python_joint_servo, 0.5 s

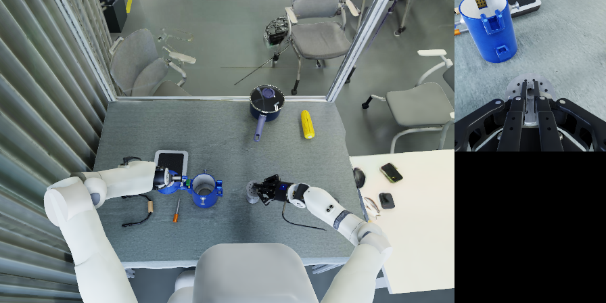R joints -51 -39 80 -74 34 -22 11, 471 -129 124, 40 69 -61, 86 -50 0, 11. L joints -109 27 -143 -95 65 31 -8, 478 214 213, 39 1 -92, 1 100 1, 32. Camera 45 15 1211, 48 -3 -88, -3 -100 1
right.servo_j([-0.892, -0.674, 1.401, -1.292, 0.585, -0.377, 0.194])
right.gripper.move(0.011)
left.servo_j([-1.897, 0.466, -2.490, -1.662, 1.141, 0.541, -0.145])
left.gripper.move(0.032)

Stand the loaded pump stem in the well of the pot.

right.servo_j([-0.965, -0.739, 1.368, -1.441, 0.495, -0.366, 0.325])
right.gripper.move(0.000)
left.gripper.move(0.000)
